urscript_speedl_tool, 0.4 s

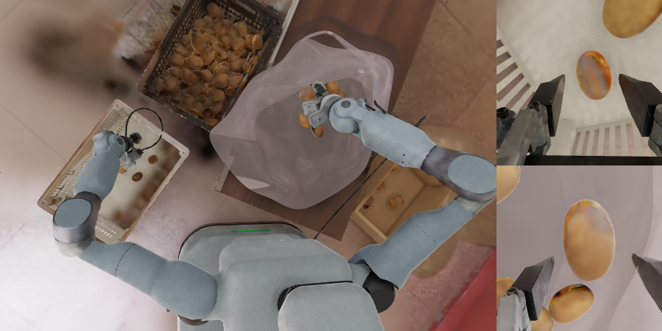R 424 1144 262, 1 91 42, -45 -37 81, 71. L -272 1429 103, 9 98 18, -84 17 -51, 47. Camera 1468, 15 99 -1, 99 -15 0

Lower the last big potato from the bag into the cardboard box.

speedl(in_tool([0.000, -0.001, 0.075, 0.00, 0.00, 0.00]), a=5) # right
rq_move(86) # right
speedl(in_tool([-0.016, -0.024, -0.137, 0.00, 0.00, 0.00]), a=5) # left
rq_move(134) # left
